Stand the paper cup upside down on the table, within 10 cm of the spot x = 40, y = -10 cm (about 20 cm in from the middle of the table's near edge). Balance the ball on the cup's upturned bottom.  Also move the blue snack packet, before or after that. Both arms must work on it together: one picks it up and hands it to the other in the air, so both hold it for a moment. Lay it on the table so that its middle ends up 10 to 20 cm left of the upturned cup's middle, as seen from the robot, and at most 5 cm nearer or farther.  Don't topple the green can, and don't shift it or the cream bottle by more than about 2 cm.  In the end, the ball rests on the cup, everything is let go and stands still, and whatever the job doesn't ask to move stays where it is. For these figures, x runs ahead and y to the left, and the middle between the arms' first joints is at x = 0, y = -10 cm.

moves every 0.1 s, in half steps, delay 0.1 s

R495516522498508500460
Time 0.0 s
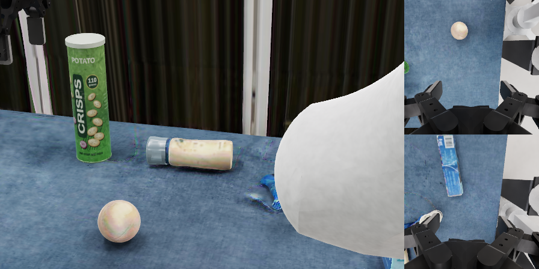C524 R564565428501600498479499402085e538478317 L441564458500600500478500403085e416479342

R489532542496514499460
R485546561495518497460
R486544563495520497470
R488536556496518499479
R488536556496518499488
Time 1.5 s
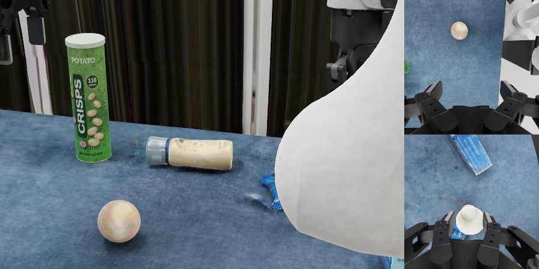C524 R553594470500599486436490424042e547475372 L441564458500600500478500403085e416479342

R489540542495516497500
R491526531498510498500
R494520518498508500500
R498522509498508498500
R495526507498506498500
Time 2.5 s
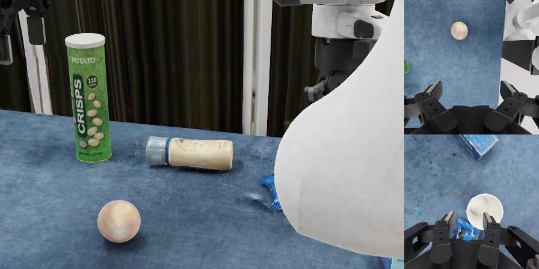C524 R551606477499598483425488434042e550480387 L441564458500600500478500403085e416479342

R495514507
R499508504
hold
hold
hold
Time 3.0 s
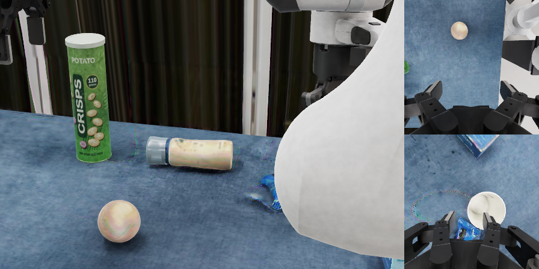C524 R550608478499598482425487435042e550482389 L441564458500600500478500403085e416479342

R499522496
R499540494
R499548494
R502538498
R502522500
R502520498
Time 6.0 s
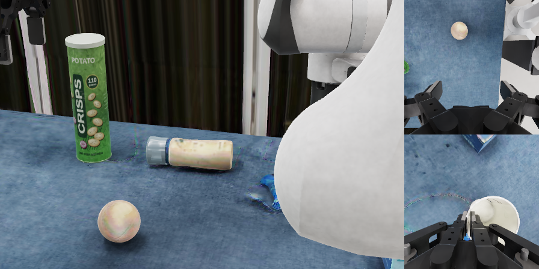C524 R550621476499598482424488436005e551484393 L442564458503600499478499402085e415478344

R498446498501502512495 L521518520490498476500
R488462501500504518495 L521516520491500477500
R468478505502504528495 L534514515489498472500
R465478508505506540495 L534522523485496462500
R475480508505506538495 L529528528486496464500
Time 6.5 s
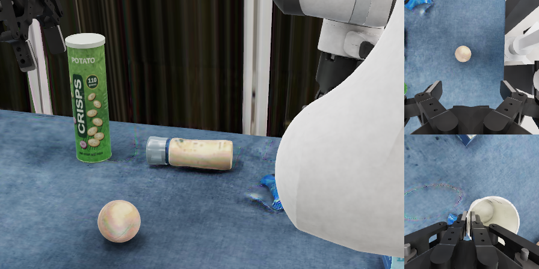C524 R546609477477596485426473439005e553482389 L448569462530595488481494402085e414475355

R470498505505506538495 L538522524487496462500
R463504508505506538495 L535520521487496462500
R459502509505506540495 L533524519487498462500
R461498507505506538495 L534526521488498464500
R455494502507508537495 L537526520486496464500
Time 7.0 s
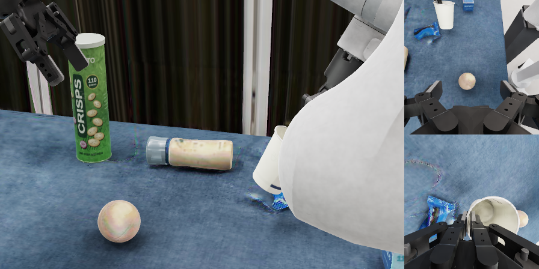C524 R537609478446584491435451442005e557483390 L457576467560578480481489402085e415472374

R451490499507508537495 L537528518485496462500
R455488494505506538495 L537528518487498462500
R466492495505506538495 L535530519487498462500
R475492498507508537495 L537530516488496464500
R477492497507508537495 L534530515488496464500
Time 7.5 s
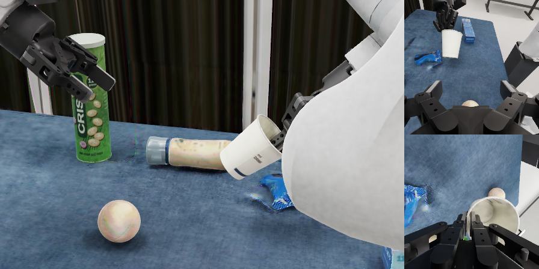C524 R527606477421561499450435443005e562486392 L467583471582551474480483404085e421474396

R474490494505506538495 L532528513488496464500
R472490496505506538495 L532526513485496462500
R475490498507508537495 L530526514485496462500
R474488496507508537495 L531524509488496464500
R473486492505508538495 L529520510488496464500
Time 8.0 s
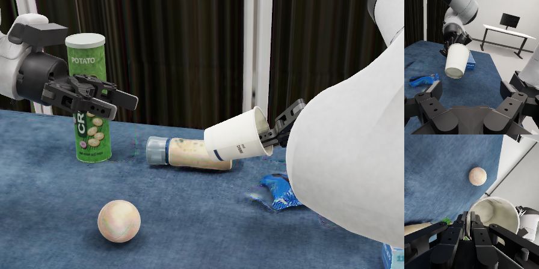C524 R520603475405532506471424442005e570491396 L475590473595518473477478405085e429484418

R473488492504508536495 L527516508488496464500
R476488493506508534495 L530516507488496466500
R478488495504506528495 L530516507489498472500
R483490496503504524495 L530510505493498477500
R492496500503502512495 L513504505497498486500
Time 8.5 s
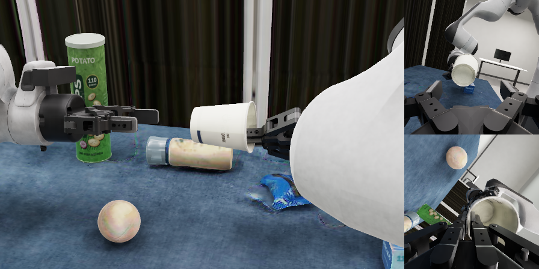C524 R514600473401504512490420441005e576496399 L483594474596489475473475407085e431496434

R494496499502502510495 L509500502498498490500
R494494501502504510495 L510496500495500489500
R491494498503504514495 L518500500495500487500
R491500496503504512495 L518506500495498489500
R493496497501502512495 L513502501495498489500
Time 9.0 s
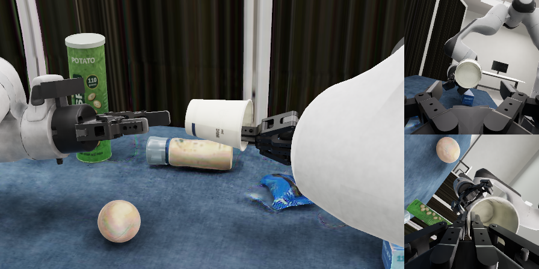C524 R512599472401495514496420440005e579499401 L486594474595479477472475407085e432501438

R492494500501502512495 L511496502495498489500
R494496501502502508495 L509500502498498492500
L506502501
hold
hold
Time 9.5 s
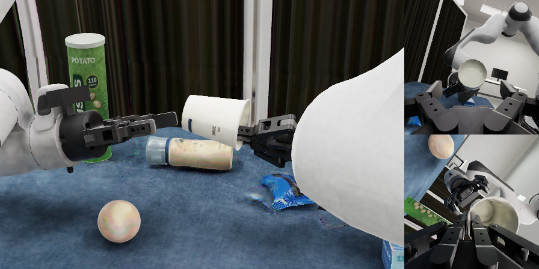C524 R511598472402489514500420439005e581502402 L488593473594473478471475408085e433503440

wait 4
L521494495
L539488491
L547486489
L537490492
L522494497
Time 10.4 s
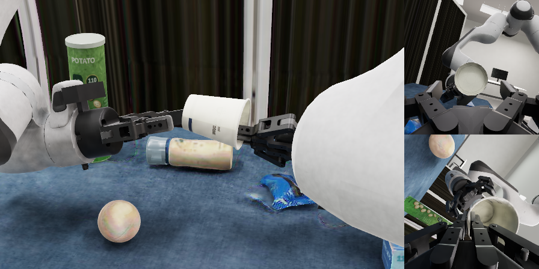C524 R511598472402489515500420439005e581501402 L496591472594473478471475408085e434501438

L518494496
L519494496
L518494496
L514496497
L514496497
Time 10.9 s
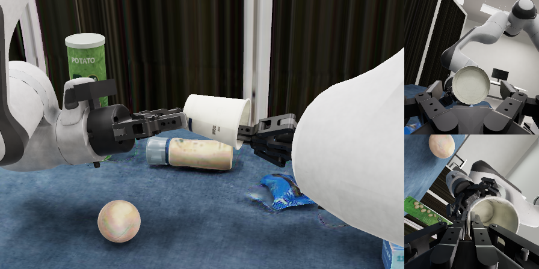C524 R511598472402489515500420439005e581501402 L500590471594473478471475408085e436499436

L514496497
L512498497
L506500501498500500460
L500500502498500500460
L500500500500500500460
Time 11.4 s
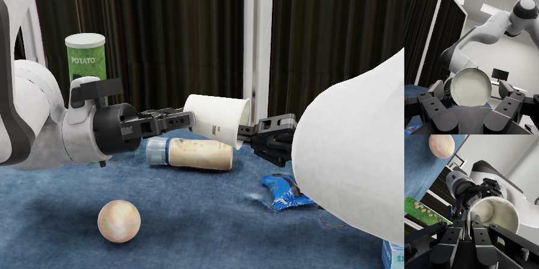C524 R511598472402489515500420439005e581501402 L502589470594473478472474408072e436499436

L500500500500500500460
L500500500500500500460
L500500500500500500460
L500500500500500500460
L500500500500500500460
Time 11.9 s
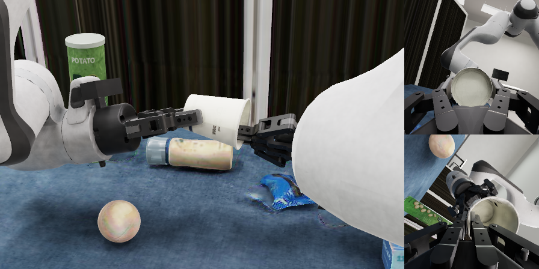C524 R511598472402489515500420439005e581501402 L502589470594473479472474408055e436499436

hold
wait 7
R500500498500500500525
R502502498500500500525
R502502500500500500523
R502500500500500500514
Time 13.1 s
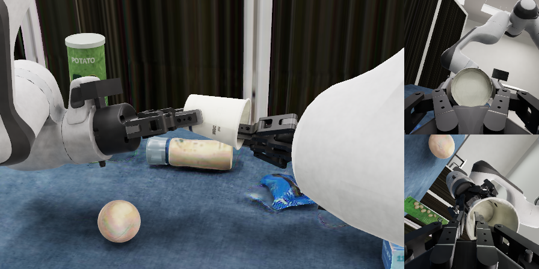C524 R511598472402489515499420439024e581501401 L502589470594473479472474408055e436499436

R531502491500500500506
R559506480
R569500486498502492540 L496510499509504512490
R555494500496504482540 L490520500516508525490
R513488520495504470540 L484520502520512532490
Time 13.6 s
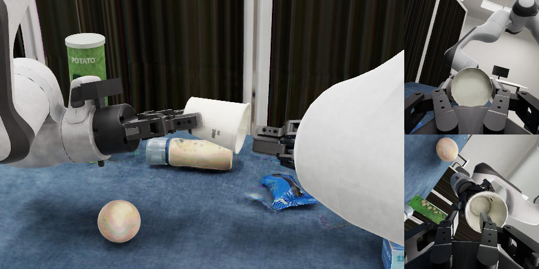C524 R523599470402495518493420441042e581499398 L501592470595483475472477407055e436497434

R491486531494504464540 L484518502519510530490
R492496537492508463535 L487526499519510530490
R506502536492508463526 L489524498517508531490
R519508530494508464517 L487522499517508531490
R522510526494508466509 L484524500519508530490
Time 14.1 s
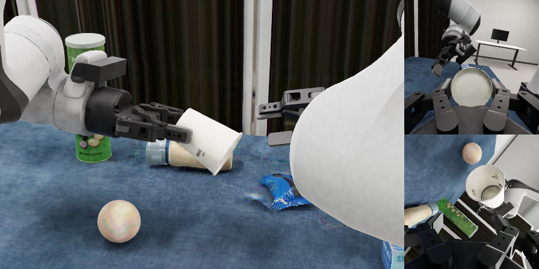C524 R523598479407528523464424446085e569487391 L497597471593515467469485406055e437489425

R524514523492508465500 L484528500519510530490
R526514523492508463500 L484530500518510533490
R528518524492506463500 L485526499518510533490
R528524524492506465500 L485526499517508531490
R528536522492506465500 L487526499517508531490
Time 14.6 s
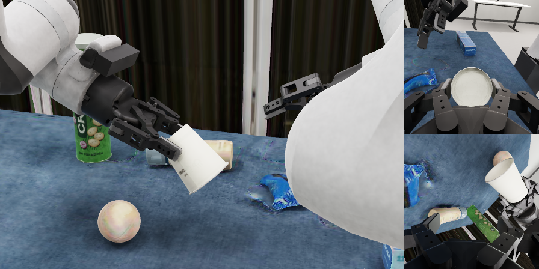C524 R530603486423558526437437454085e561483388 L494604471582546465464492407055e438484417

R525540521492508465500 L487530499519510530490
R516538517492508463500 L491528498519510530490
R511536514493508463500 L494526499517508531490
R510534508492508463500 L493528497518508533490
R512536506492508465500 L496524499520508532490
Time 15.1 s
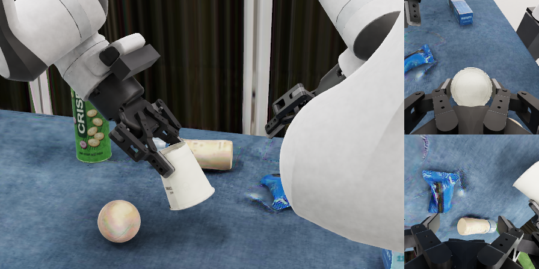C524 R534612490448581526417458463085e555483390 L491612472562572469458497409055e439480410

R512536506492506465500 L496526499519508530490
R510540508492508463500 L495528497517508531490
R507540505492508465500 L496526499515508529490
R505534505493506471500 L498520500514508526490
R509526502495504477500 L496516501513506520490
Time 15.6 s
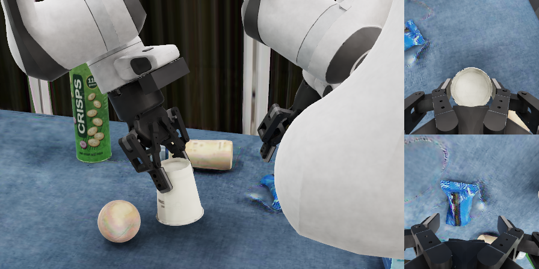C524 R535622491475594523406483470085e548485395 L491618472539589478452500412055e442479406

R511520504496504481500 L494516499507502513490
R505516503496504484500 L498514498503500505490
R502516502497504486500 L498512500501502504490
R507516503497504488500 L498514502
R507514503497502488500 L500514500501502504490
